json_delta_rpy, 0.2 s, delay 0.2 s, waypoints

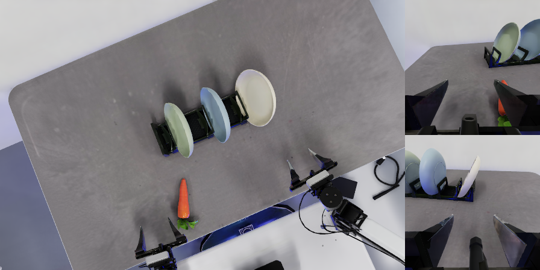R 256 -226 124, 92 11 -37, 11 -99 -2, 72. L 236 289 119, 96 -6 -26, -8 -100 -4, 87. Camera 321 71 1393, 10 -3 -99, -38 -92 -1

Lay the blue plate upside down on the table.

{"right": {"position": {"x": 69.9, "y": 90.1, "z": 40.0}, "rotation": {"roll": -1.4, "pitch": 6.4, "yaw": -15.5}, "grip": 0.58}}
